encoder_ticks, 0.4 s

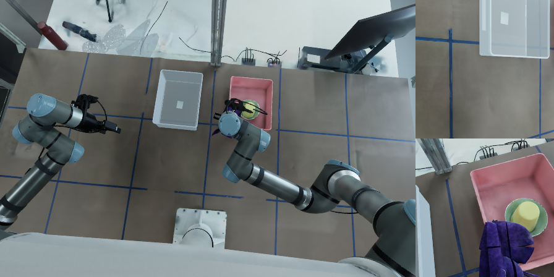R joints 35 -44 103 -102 87 82, 543 -99 243, 39 -2 -92, -29 -95 -10, 12. L joints -68 -91 -118 -111 -150 -52, 430 404 321, -2 -42 -91, -3 -91 42, 87. Camera 174 -28 1313, 24 1 -97, 6 -100 0
2449,1542,3221,884,3036,2980,12,1278,1008,700,790,337,1453,87

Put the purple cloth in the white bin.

2438,1747,2923,1066,3011,2826,0,1278,1008,700,790,337,1453,88
